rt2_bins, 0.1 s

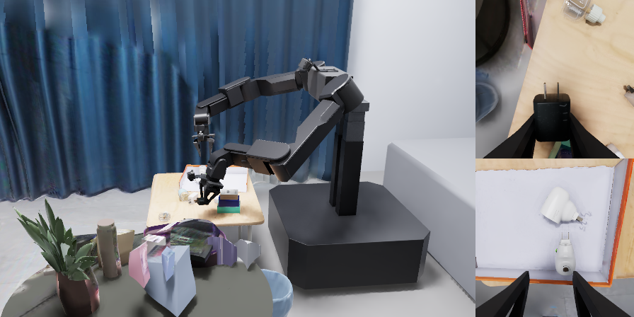R 511 -196 128, -6 22 -97, 98 -15 -9, 46. L 530 204 76, 34 6 -94, 28 -96 4, 33. Camera 575 1781 824, -10 -93 -34, -99 11 0

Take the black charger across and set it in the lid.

0 127 135 132 130 132 130 134 124 118 134 130 116 120 255
